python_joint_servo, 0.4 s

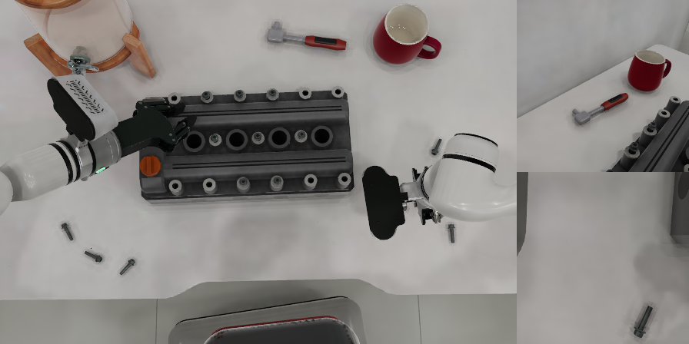R joints 42 77 -146 -100 -123 -76 153, 269 -271 65, 4 -15 -99, 100 3 4, 12. L joints -23 -88 116 74 76 41 -121, 425 105 153, 41 -70 -59, -81 -58 12, 22. Camera 160 12 972, 20 -2 -98, -10 -99 0
right.servo_j([0.733, 1.348, -2.544, -1.744, -2.140, -1.334, 2.679])
right.gripper.move(0.012)
left.servo_j([-0.405, -1.533, 2.020, 1.295, 1.330, 0.714, -2.114])
left.gripper.move(0.022)

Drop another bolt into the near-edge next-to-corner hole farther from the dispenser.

right.servo_j([0.659, 1.268, -2.421, -1.806, -2.048, -1.274, 2.627])
right.gripper.move(0.000)
left.servo_j([-0.389, -1.392, 2.034, 1.381, 1.300, 0.851, -2.211])
left.gripper.move(0.023)
